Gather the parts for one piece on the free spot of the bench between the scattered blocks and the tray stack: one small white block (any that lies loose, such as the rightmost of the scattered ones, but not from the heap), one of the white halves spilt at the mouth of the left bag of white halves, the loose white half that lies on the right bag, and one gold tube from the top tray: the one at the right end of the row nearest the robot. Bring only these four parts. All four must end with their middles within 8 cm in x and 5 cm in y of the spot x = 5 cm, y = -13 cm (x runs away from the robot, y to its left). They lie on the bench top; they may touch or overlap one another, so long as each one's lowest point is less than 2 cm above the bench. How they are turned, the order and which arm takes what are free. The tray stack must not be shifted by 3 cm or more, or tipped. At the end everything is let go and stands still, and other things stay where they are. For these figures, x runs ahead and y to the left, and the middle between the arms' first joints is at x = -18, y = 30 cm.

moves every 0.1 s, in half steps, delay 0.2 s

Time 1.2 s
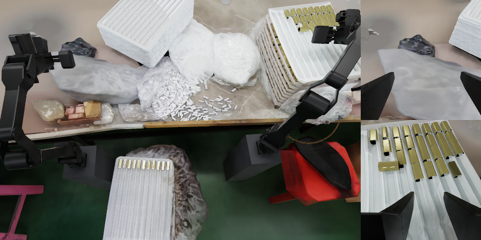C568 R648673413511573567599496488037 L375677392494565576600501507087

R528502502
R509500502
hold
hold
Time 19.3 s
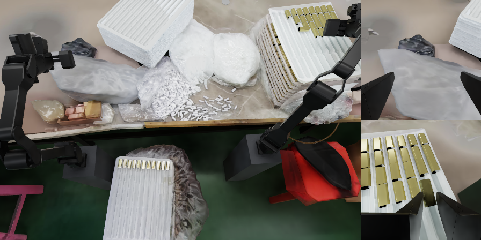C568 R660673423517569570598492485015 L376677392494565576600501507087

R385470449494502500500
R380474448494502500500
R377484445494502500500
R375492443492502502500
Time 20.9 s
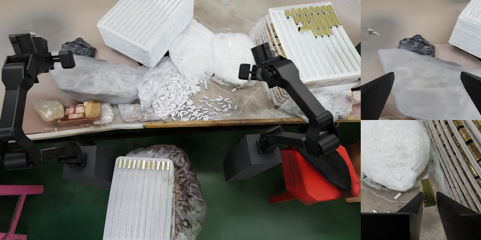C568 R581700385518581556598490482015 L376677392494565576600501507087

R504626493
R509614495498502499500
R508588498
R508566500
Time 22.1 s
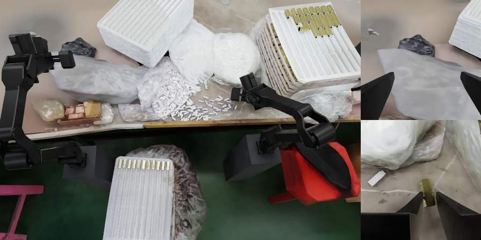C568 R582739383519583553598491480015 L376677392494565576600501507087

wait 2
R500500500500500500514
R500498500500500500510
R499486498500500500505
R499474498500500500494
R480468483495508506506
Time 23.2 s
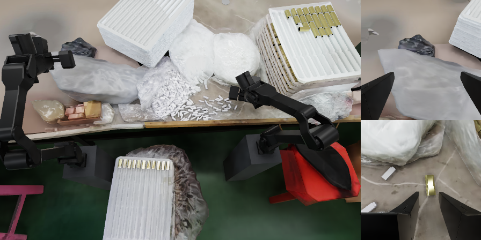C568 R577733378518586547596494474025 L376677392494565576600501507087

R443500448491534511505
R455502459494522508500
R464502469497512505500
R481502485
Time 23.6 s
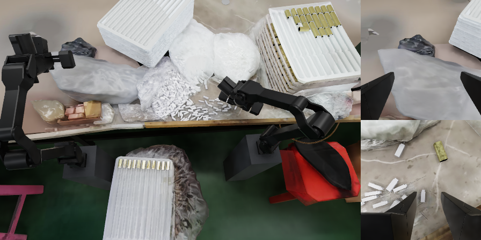C568 R565733368521591535587499451031 L376677392494565576600501507087

R494500495
hold
hold
hold
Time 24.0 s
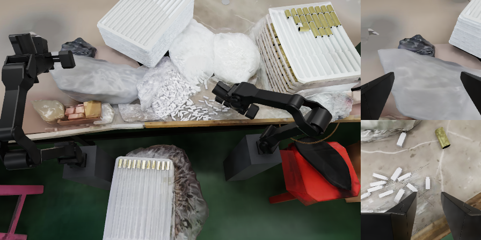C568 R562733365521592534586500448031 L376677392494565576600501507087

hold
R506518505498500501495
R508536512500500500495
R513546515500500500491
R511546516500500500494
R508536512500500500495
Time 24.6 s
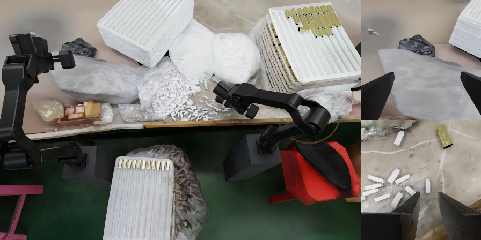C568 R563739367520592533585500448023 L376677392494565576600501507087

R504526507500500500505
R502518501
R502514499
R502508499500500500492
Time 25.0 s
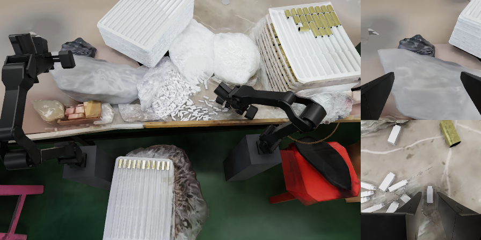C568 R564744369520592533586500448018 L376677392494565576600501507087

R502506499500500500495
R500502500500500500495
R502502499500500500495
R501502498500500500495
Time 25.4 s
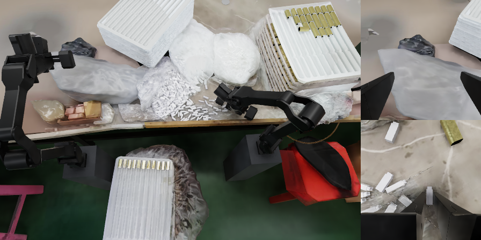C568 R564745369520592534586500448008 L376677392494565576600501507087

R500500500500500500495
R502500499498500499495
R501500502500500500495
R500500500500500500506
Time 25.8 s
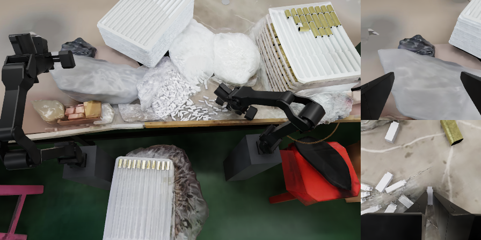C568 R565745369520592533586500448005 L376677392494565576600501507087

hold
hold
hold
R500484500
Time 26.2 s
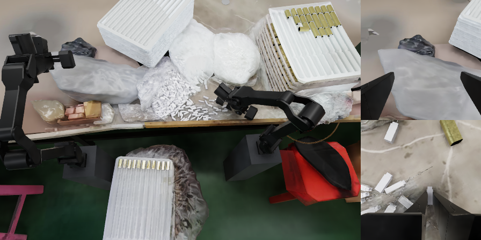C568 R565745369520592533586500448005 L376677392494565576600501507087

R502468501
R528454510500502500500
R553452518500504500500
R573478522500506500500
R585508521500506500500
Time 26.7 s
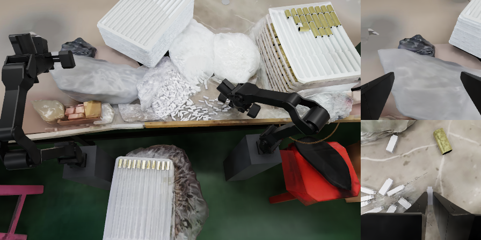C568 R570738370521592533585500447005 L376677392494565576600501507087

R570532513
R546538507502502499500
R521532502
R509524502
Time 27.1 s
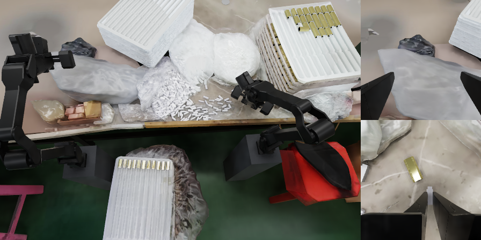C568 R582741373522592532583499445005 L376677392494565576600501507087

R501512502
R502504499
hold
hold
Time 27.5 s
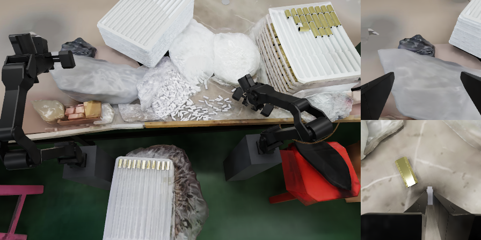C568 R584745373522592532583500444005 L376677392494565576600501507087

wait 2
R500500500500500500514
R500498500500500500510
R501484502500502500505
R499470502500500500495
R473458514501496502506
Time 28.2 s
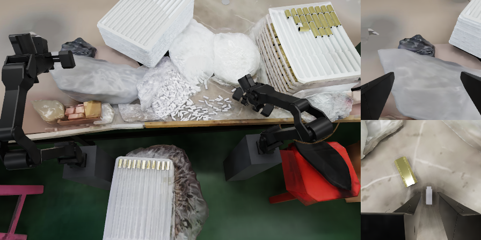C568 R584744373522592532583500444009 L376677392494565576600501507087

R448454528500490500500
R412464543500478500500
R393476555500472500500
R380488560500466500507
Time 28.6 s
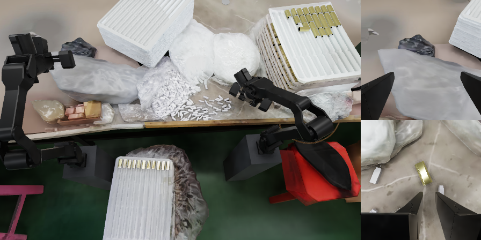C568 R577737377520592533586500448016 L376677392494565576600501507087

R377492563500462500507
R377500563500462500506
R377502563501464502500
R391504555501472502500
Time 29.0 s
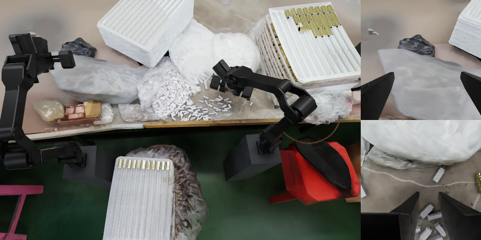C568 R554735389512592537595500470024 L376677392494565576600501507087

R407504546500480500500
R432504537499490498500
R449506525
R474504512
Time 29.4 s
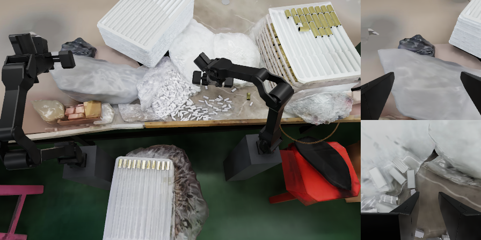C568 R533736400505592538599500488024 L376677392494565576600501507087

R493502504
hold
hold
hold
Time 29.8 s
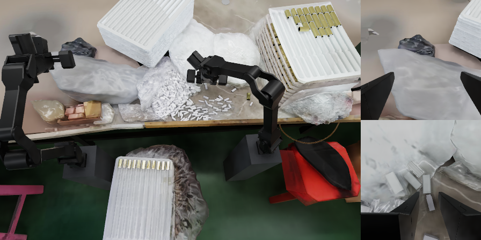C568 R528737402505593537599499489024 L376677392494565576600501507087

hold
R500510513501496502495
R499524525501492502495
R502532527500492500491
R500530523499494498492
R500524513499496498492
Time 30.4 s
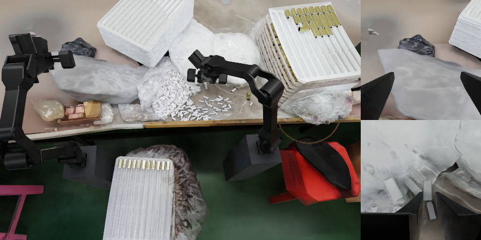C568 R529739405503592538600500491016 L376677392494565576600501507087

R497518505500498500496
R500514500500500500495
R502514499
R504508499
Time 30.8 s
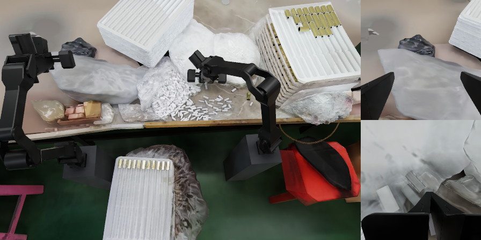C568 R529744408503592538600500493000 L376677392494565576600501507087

R508504498
R514504498
R518506499
R518504497
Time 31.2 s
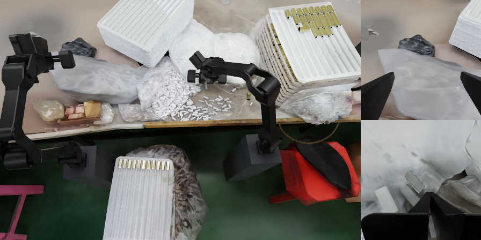C568 R530744408503592539600500493000 L376677392494565576600501507087

R518504497
R512502499
R506502498
R501490496500498500506
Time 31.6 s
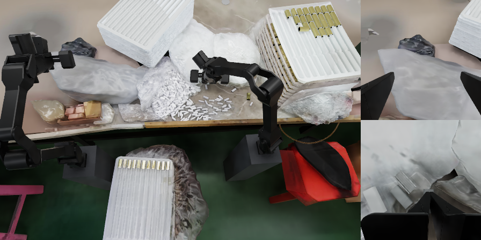C568 R532744408503592539600500493000 L376677392494565576600501507087

R502478493500498500506
R496474472500500500531
R490472453500500500530
R492484465498500501517
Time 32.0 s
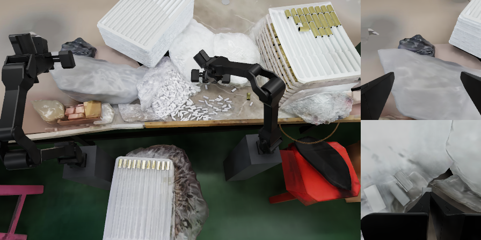C568 R533742407503592538600500494007 L376677392494565576600501507087

R500496487
hold
hold
hold
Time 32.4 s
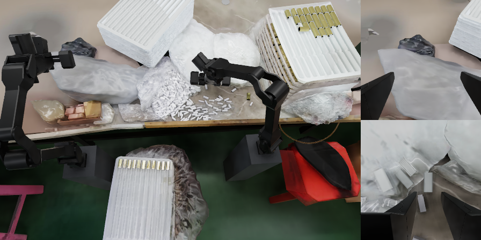C568 R532739401503593538600500493031 L376677392494565576600501507087

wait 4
R501510516500500500495
R501524533500498500495
R503528530500500500495
R502526520
R498518509
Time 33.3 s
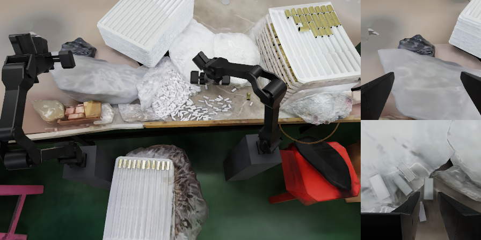C568 R532742405502593538600500494024 L376677392494565576600501507087

R499512504
R500506500502500499495
R500504500502498499495
R502502499500500500491
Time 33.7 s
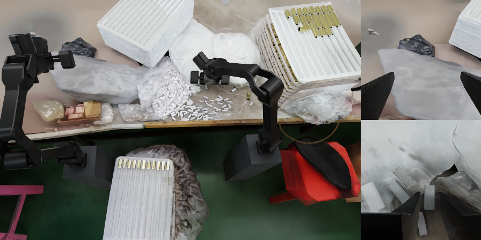C568 R532745406502593538600500494021 L376677392494565576600501507087

R502502499499500498493
R502502499499500498493
hold
hold
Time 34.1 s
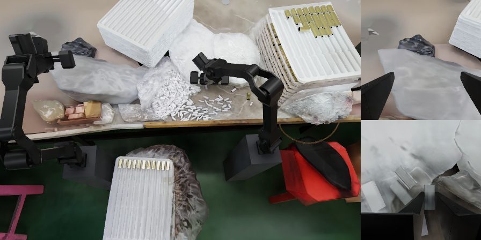C568 R532746406502592538600500494011 L376677392494565576600501507087

hold
R503484497
R505468490
R525458464500504500500
R543458441501508502500
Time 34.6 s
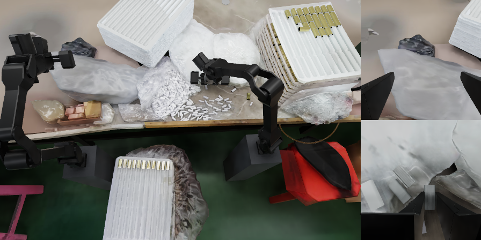C568 R533744406503593538600499494011 L376677392494565576600501507087

R566464414500512500500
R581470401500514500500
R593480398500518500500
R599490398500520500500
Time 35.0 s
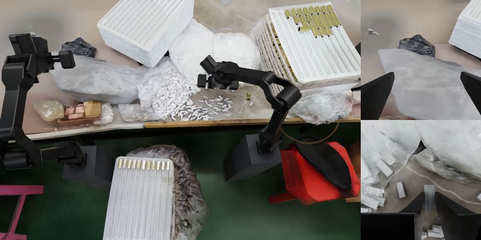C568 R545735390505592538599500487011 L376677392494565576600501507087

R606502408502520499500
R611512417502518499500
R610532436500516500500
R603542453500514500500
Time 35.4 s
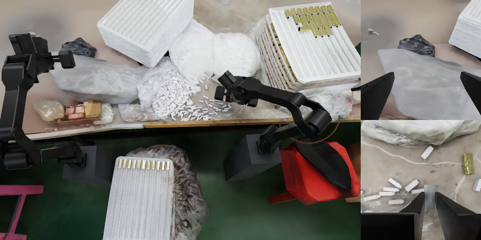C568 R566735371510592537596500474011 L376677392494565576600501507087

R580542474500508500500
R560536491
R533528499
R515522500
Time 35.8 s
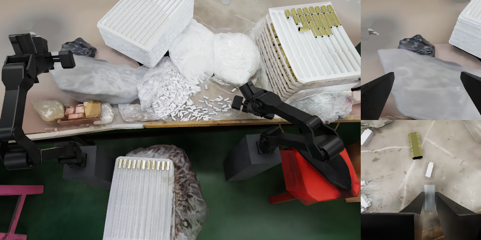C568 R582742365513592536594500467011 L376677392494565576600501507087

R502510501
hold
hold
hold
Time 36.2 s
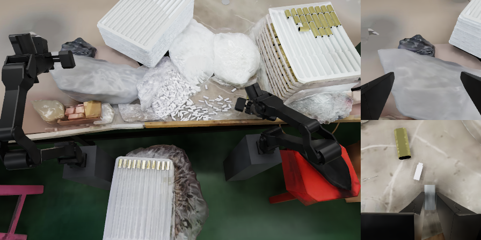C568 R585745365512592537594500467011 L376677392494565576600501507087

R500500500500500500511
R500498500500500500511
R498486501500500500507
R496474501
R482462516500506500500
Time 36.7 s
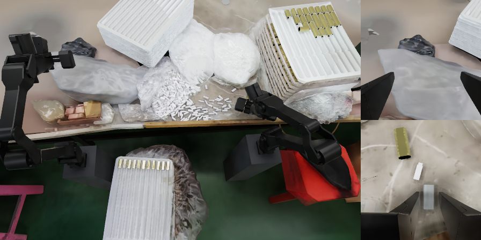C568 R585745365512592537595500467023 L376677392494565576600501507087

R469456530500512500500
R465444558500524500505
R470438576499532498500
R477436590499540496507
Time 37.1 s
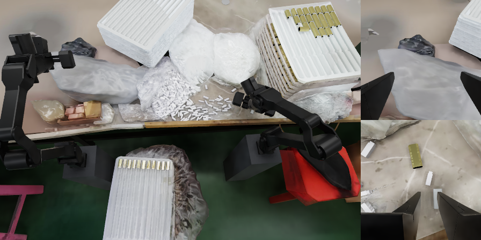C568 R581737369515592535593500463022 L376677392494565576600501507087

R480436596499546496500
R485436598497546497505
R492438598497542497500
R500448585499532496500
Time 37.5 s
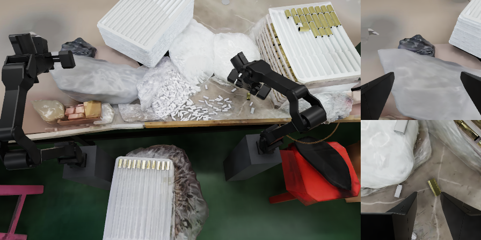C568 R575723390527592527576496435030 L376677392494565576600501507087

R507456573499524498500
R515470552500512500500
R523482535500506500500
R515492516
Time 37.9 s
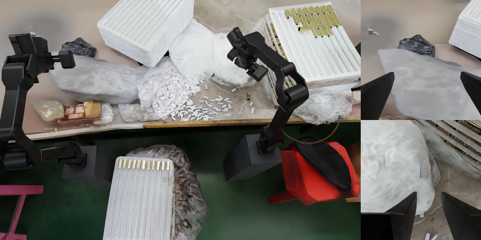C568 R577714405533592521563494423031 L376677392494565576600501507087

R504496505
hold
hold
hold
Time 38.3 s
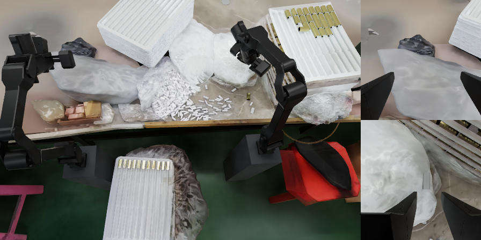C568 R579714407533592520563494423031 L376677392494565576600501507087

hold
R510518505500500500495
R516540512500502500495
R519550515500502500491
R519550513
R512540507
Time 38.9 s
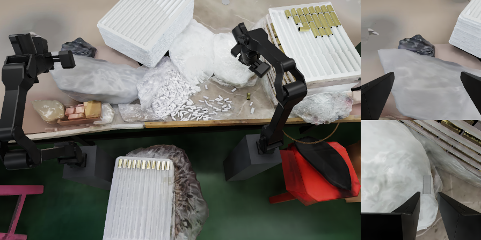C568 R581720409534592520562494422024 L376677392494565576600501507087

R505530503
R500520500
R500516500
R501512498498500501495
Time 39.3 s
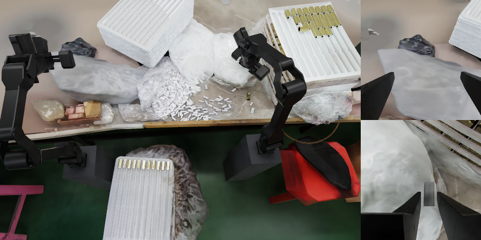C568 R583725410534592520562494422020 L376677392494565576600501507087

R499510498498500501495
R500508500500500500492
R501508498498500499493
R503508495496500499495
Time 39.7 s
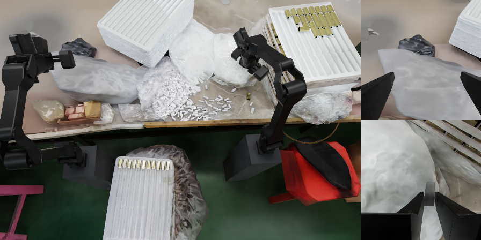C568 R582726410533592522562496422014 L376677392494565576600501507087

R503508495
R501508498
R501508498
R503506497
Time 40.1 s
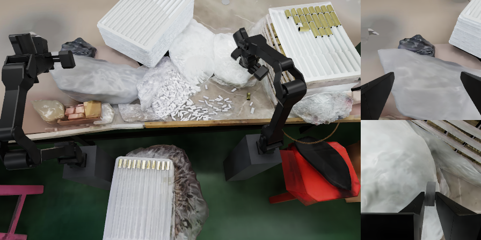C568 R582726411533592522563496422012 L376677392494565576600501507087

R503506497
R503506495
R501508498
R503508495
R501506496
R503508495
R503508497
R503492491
R504478486
R503480460
R502486430
R507508402500498500500
R511522388
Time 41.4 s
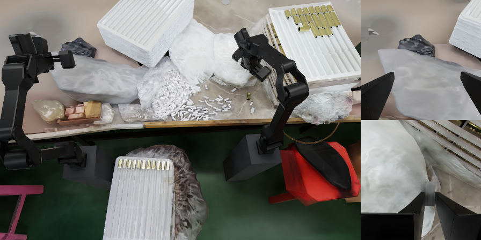C568 R583723405533592520563494422012 L376677392494565576600501507087

R518542386500496500500
R520554390
R524566414502498499500
R524572434
